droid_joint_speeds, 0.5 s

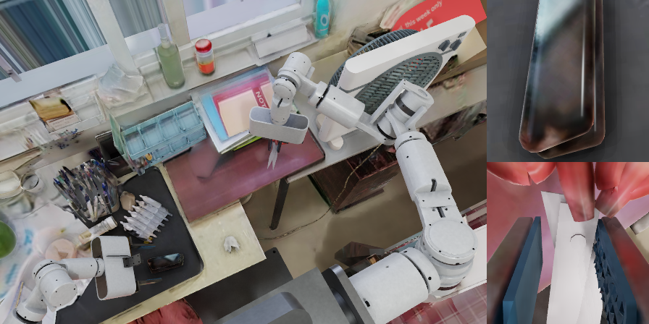R joints -22 64 32 -70 64 103 75, 478 -328 138, -1 1 -100, -64 -77 0, 20. L joints -113 -66 145 -111 -58 73 41, 333 153 69, -11 -61 -79, -98 18 0, 93. Camera 62 -8 1217, 35 -18 -92, -45 -89 0

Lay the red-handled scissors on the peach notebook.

[0.13, 0.27, 0.08, 0.70, -0.37, -0.61, 0.62, 0.92, 0.00, 0.00, 0.00, 0.00, 0.00, 0.00, 0.00, 0.01]
